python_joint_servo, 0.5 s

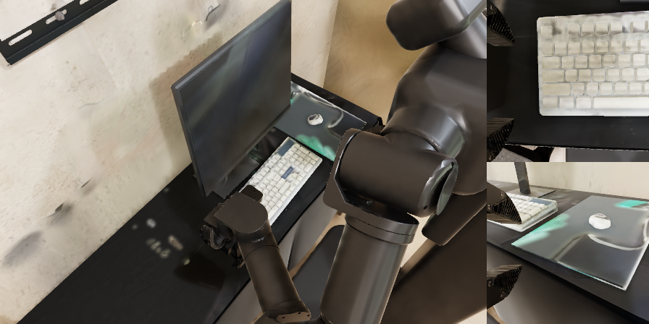R joints 57 -49 9 -106 -112 -1 20, 165 -279 64, 71 41 -57, -50 -29 -82, 52. L joints 13 43 -22 -115 -54 33 -73, 289 301 58, 9 0 -100, -100 -1 -9, 86. Camera -27 570 1062, 38 -44 -82, -77 -63 -2
right.servo_j([0.999, -0.858, 0.166, -1.842, -1.959, -0.020, 0.350])
right.gripper.move(0.052)
left.servo_j([0.222, 0.758, -0.387, -2.012, -0.934, 0.581, -1.266])
left.gripper.move(0.086)

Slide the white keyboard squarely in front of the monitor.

left.servo_j([0.232, 0.768, -0.376, -2.034, -0.934, 0.589, -1.275])
